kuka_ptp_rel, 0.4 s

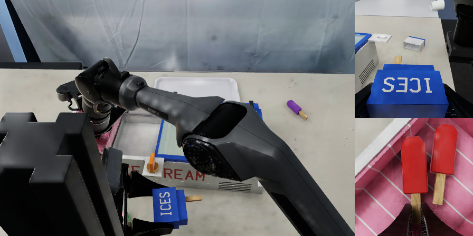R joints 54 143 -129 -4 57 14, 364 163 69, 31 26 -91, 66 -75 0, 8. L joints -45 95 -15 43 -63 -10, 136 -15 127, 13 -95 -27, -99 -13 -4, 63. Camera -157 -48 592, 75 2 -66, 3 -100 0

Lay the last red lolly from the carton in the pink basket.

R: PTP_REL {A1 0.03, A2 -0.16, A3 0.46, A4 0.00, A5 -0.30, A6 0.06}
R: GRIP(0.0)
L: GRIP(22.8)
